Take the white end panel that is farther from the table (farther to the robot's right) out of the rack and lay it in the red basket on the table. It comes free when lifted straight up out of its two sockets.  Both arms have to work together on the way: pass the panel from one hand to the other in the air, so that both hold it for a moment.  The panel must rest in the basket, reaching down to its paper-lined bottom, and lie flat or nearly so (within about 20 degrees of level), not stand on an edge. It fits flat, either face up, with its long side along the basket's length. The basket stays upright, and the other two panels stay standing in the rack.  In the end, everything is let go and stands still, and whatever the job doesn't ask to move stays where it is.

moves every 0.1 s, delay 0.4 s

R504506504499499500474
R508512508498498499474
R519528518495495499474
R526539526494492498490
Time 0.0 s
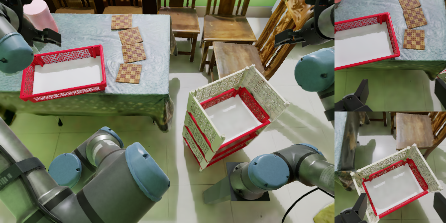C563 R599626377499587549600501502088 L397627378501587550600499501088

R535552534492490498500
R537557537491489497500
R539560539490489498500
R539560539490488498500
R539558539491489498500
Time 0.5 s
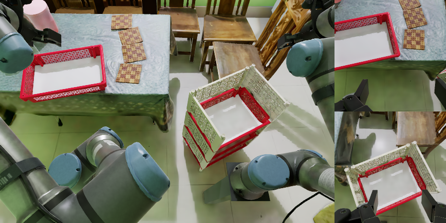C563 R608639386496591542599499511061 L397627378501587550600499501088

R540559539491488497500
R539559539491489497500
R540559539490488497500
R536554536491490498500
R534549533492490498500
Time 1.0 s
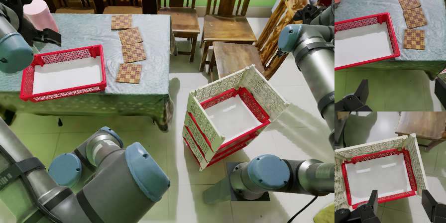C563 R624665403494596528596498528061 L397627378501587550600499501088

R524535523495493499500
R517524516496495499500
R508510506
R504504503
hold
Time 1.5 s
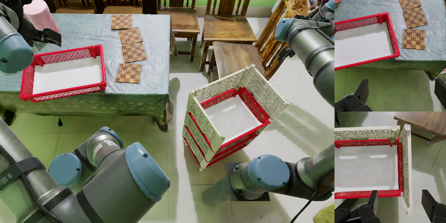C563 R640689419494599513590500544061 L397627378501587550600499501088

hold
hold
R502507501500500499482
R504514501499500499482
R509534503497501499483
R513548504496501498500
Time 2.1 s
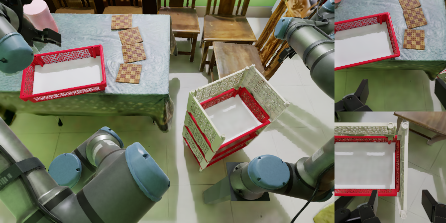C563 R643693422494599510588500547061 L397627378501587550600499501088

R517565506495501497500
R518571506495500497500
R517575505495500498500
R515573504495500498500
R510570502497500499500
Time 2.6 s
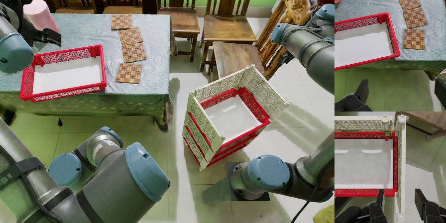C563 R646706423496600507589500546044 L397627378501587550600499501088

R506567502498500499500
R502556500
R500547500
R499532499500500500460
R499525499500500500460
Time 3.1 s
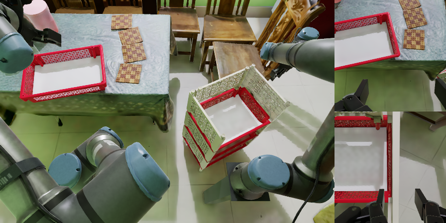C563 R653742426500600501589500546044 L397627378501587550600499501088

R499512499500500500460
R499506500500500500472
R500501500500500500486
R500501500500500500493
R499501500500500500493
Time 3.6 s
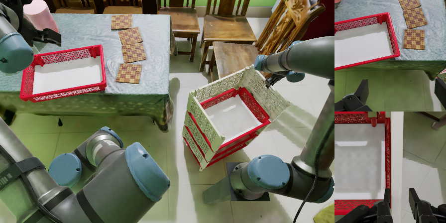C563 R653757426500600500589500546021 L397627378501587550600499501088

R499501500500500500493
R499493500
R499486500
R499473500
R500465500
R500447501
R500434501
R500423502
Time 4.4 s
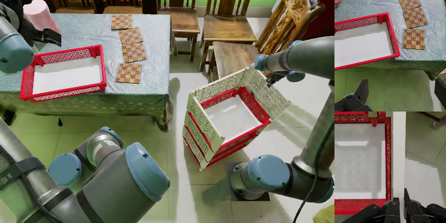C563 R653754426500600500589500546007 L397627378501587550600499501088

R500420501
R500419501
R500419501
R495420502500500501493 L504503501501501501500
R489420503499501501493 L509506502502501502500
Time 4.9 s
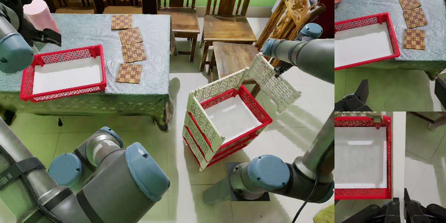C563 R653728425500600500589500546007 L397627378501587550600499501088

R468431506498503504493 L515510504504502503500
R451442509497504506493 L518511504505503504500
R433466512495506509493 L527516506507505506500
R426481514494507509493 L534521508508505508500
R420496515494507510493 L541526510510506509472
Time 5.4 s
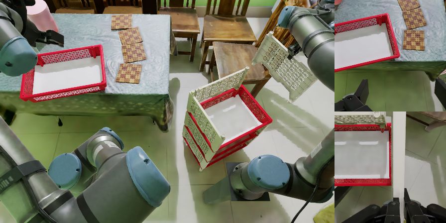C563 R651691426499600499589502545007 L399629378500586551600500499088

R420501515494507510493 L542527510511506510472
R420504515494507510493 L544527510511507510474
R420504515494507509493 L544527510511507510489
R420503514494507510493 L544528510511507510500
R420503514494507510493 L544529510511507510500
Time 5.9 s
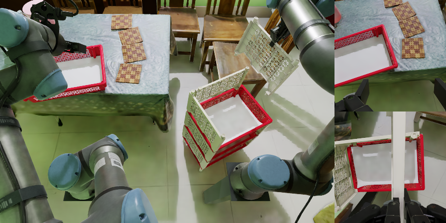C563 R619679432485598491592517535007 L413638382495578562599512492078

R420503514494507510493 L545529510511507510500
R420503515494507510493 L545529511511507510500
R420503515494507510493 L545528510511507510500
R420503515493507510493 L544529510511507510500
R419503514493507510493 L544529510511507509500
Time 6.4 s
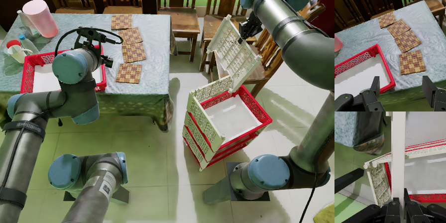C563 R583680438468593485591535522007 L434650387491565576594531485060

R420503515494508510493 L544529510511507510500
R420503514494508510493 L545529510510507510500
R420503515494507510493 L545529510510507510500
R420503514494507510493 L543527510510506509500
R420503514494507510493 L540525509510506509500
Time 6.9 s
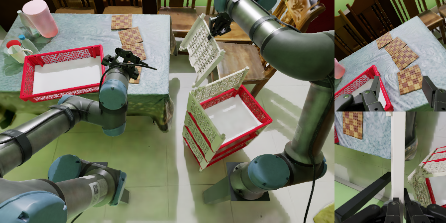C563 R546682444452585480586551507007 L454663392491548587586548482060

R428503512494506509493 L531520507508505508500
R436502512495505508493 L525515506506504506500
R454502508496504505493 L517510504505502504500
R465501506497503504493 L515509504504502503500
R483501502 L507505502
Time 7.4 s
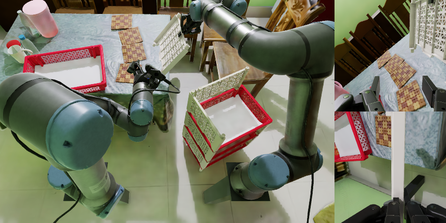C563 R506683451435573479576564490007 L475676397495531595575564483060

R492500501 L503502501
hold
hold
hold
L500501506
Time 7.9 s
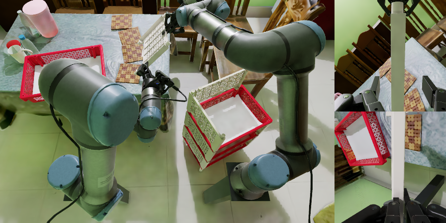C563 R492684454430568479572568484007 L481679398497526597571568484060

L501503513
L501506527
L501508535
L499509537
L499509534
L499508526499500500460
L500506521499500500460
L500504511499500500460
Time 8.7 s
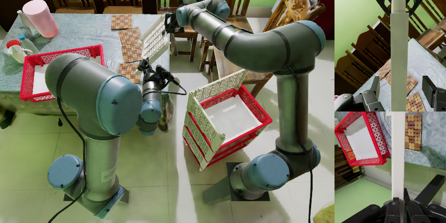C563 R492684454430568479571568484007 L481681408497526597571568484060

L500502505500499500460
L499501501500500500473
L499501501500500500474
L499501501500500500474
hold
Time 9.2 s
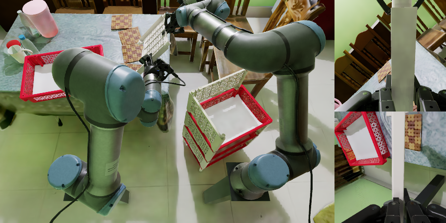C563 R492684454430568479571568484007 L481684417497526596571568484027

hold
hold
hold
R501499500500500500540
R502499501500500500540
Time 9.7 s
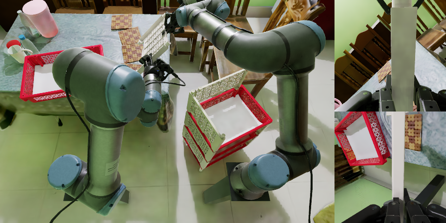C563 R492684454430568479571568484007 L480684417497526596571568484027

R503498501500500500540
R504496502501500500540
R509493503500500500531
R512488504500500500520
R525476508500501500508 L491500503498497501490
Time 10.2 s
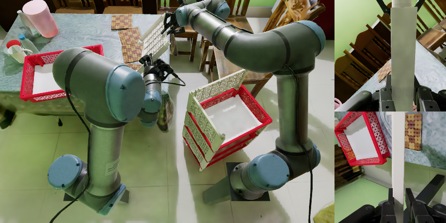C563 R492683454430568478571568484030 L480684418497526596571568484027

R534467510 L481501506496494501490
R542460513 L466499511494489502490
R541460512 L458499513493486503490
R532470510 L444499518491481504490
R522480507 L434500521489478505490
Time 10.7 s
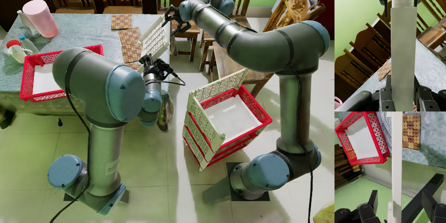C563 R498678455430568478571568484061 L479685418494528596571568484027

R510492503 L427501523487476505490
R505497501 L427502522487476505490
L428503522487476505490
L428503522488476505490
L428504522487477505490
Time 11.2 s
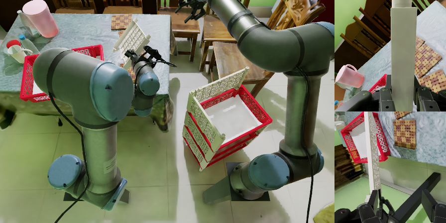C563 R512663460430568479571568484061 L455686426467540585570571493027

L427505522487477505490
L428508522487476505490
L428509521487476506490
L429510521487476506490
L429511521487477505490
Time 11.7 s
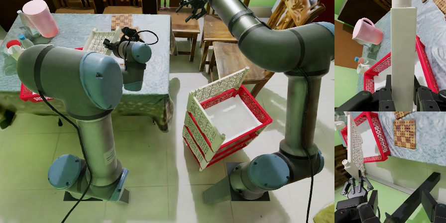C563 R513663460430568479571568484061 L418688437433553553564577504027

L430512521487476505490
L430513521487477505490
L439512518489479505490
L447512515491483504490
L463509511493487503490
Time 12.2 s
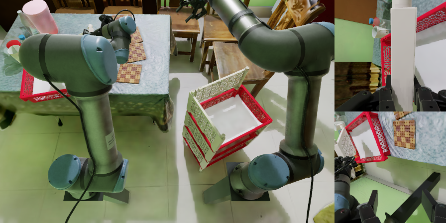C563 R513663460430568479571568484061 L385693446416553512554583510027

L471507508494491502490
L486503504497495501490
L494502501
hold
hold
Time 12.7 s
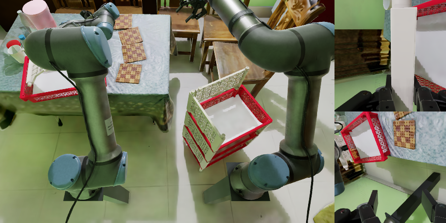C563 R513663460430568479571568484061 L363697453414548482546588510027

hold
L500506500
L499512500
L498525500
L497535499
L496543498
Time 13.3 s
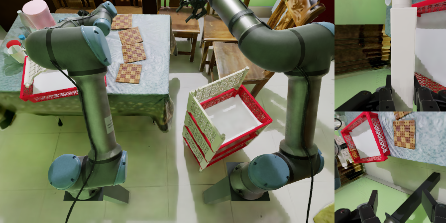C563 R513663460430568479571568484061 L361698453414547480546588510027

L495545498
L495545498
L495543498
L497532498
L498522499
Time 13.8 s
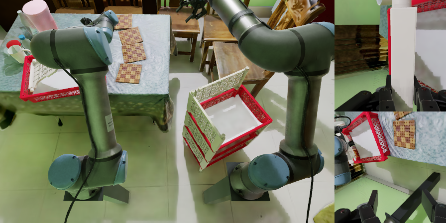C563 R513663460430568479571568484061 L360711453414547480546588511027

L499513499500500500514
L499510499500500499514
L499510499501500497531
L499512499501500495525
L499517499501500493536
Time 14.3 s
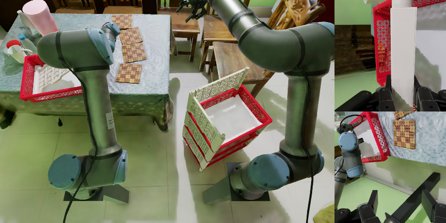C563 R513663460430568479571568484061 L359727453414547480546588510027

L498520499501500492527
L498528498502500488528
L498532498503500486516
L501536499504500484511
L504536500504500484500
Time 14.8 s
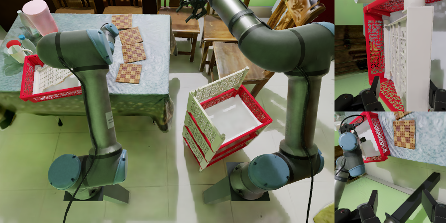C563 R513663460430568479571568484061 L359732453417553481552585512066

L505536500503500485500
L505535500503500485500
L504529500502500488500
L503524500502500489500
L502517500501500493500
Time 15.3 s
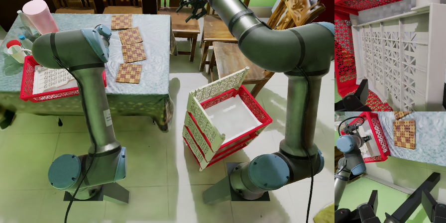C563 R513663460430568479571568484061 L360747453432571484569570516088

L501513500502500494500
L502509499502500493500
L503507499502500490500
L506504501503500487500
L508502502503500485500
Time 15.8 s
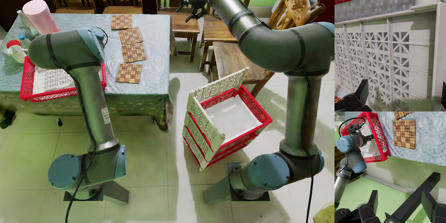C563 R513663460430568479571568484061 L362758454445583487581556519088

L505500501502500490500
L501499500501500496500
hold
hold
hold
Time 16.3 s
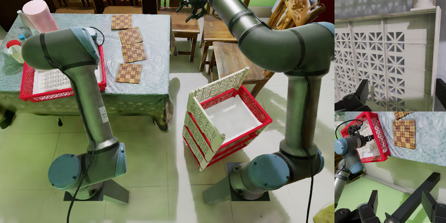C563 R513663460430568479571568484061 L364761454460591490589541520088

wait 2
L501492501
L503486501
L509469502
L513457503
L517440504
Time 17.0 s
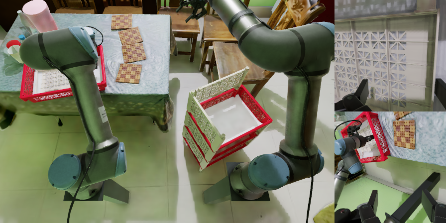C563 R513663460430568479571568484061 L364761454462592491590539521088

L518433505
L518434505
L516442505
L511460504
L508473503
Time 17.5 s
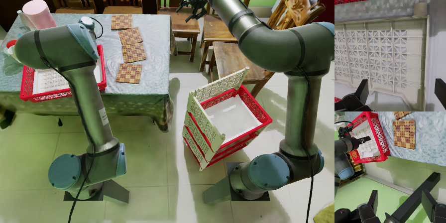C563 R513663460430568479571568484061 L370740455462592491590539520088

L504489501
L502494501
hold
hold
hold
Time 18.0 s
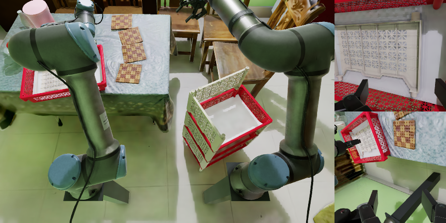C563 R513663460430568479571568484061 L374723456462592491590539521088

hold
hold
hold
hold
hold
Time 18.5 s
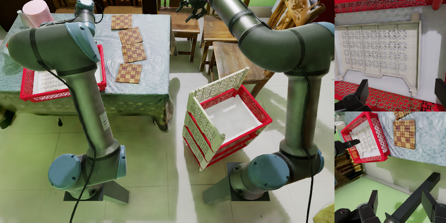C563 R513663460430568479571568484061 L374722456462592491590539521088

hold
hold
hold
hold
hold
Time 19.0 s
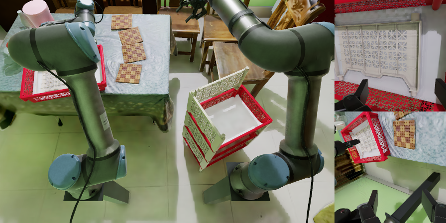C563 R513663460430568479571568484061 L374722456462592491590539521088

hold
hold
hold
hold
hold
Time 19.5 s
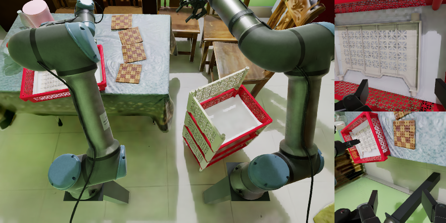C563 R513663460430568479571568484061 L374722456462592491590539521088

done
